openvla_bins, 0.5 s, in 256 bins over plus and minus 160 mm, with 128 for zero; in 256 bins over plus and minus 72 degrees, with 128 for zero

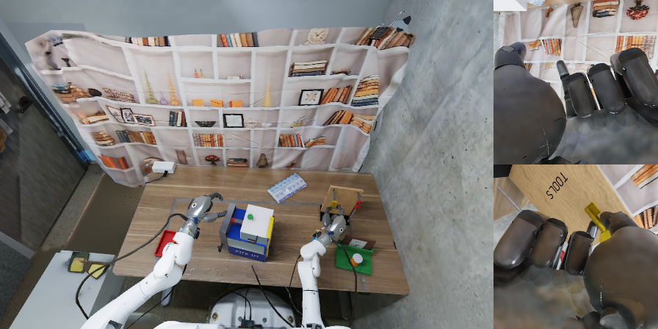R 432 213 1296, 2 -56 83, -100 -1 2, 6, tips -47 -149 232, -47 -162 232, -21 -135 138, -1 -137 134, 13 -143 127. L -105 179 1106, 60 16 78, -35 -83 44, 46, tips -69 137 220, -68 194 220, -33 154 123, -15 157 118, 1 164 112. Camera 1343, -1 -64 -77

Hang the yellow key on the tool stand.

129 121 134 128 128 128 0 128 128 128 128 128 128 128 128 128 128 128 128 128 128 128 128 128 128 128 128 128 128 128 128 128 128 128 128 128 128 128 128 128 128 128 128 128
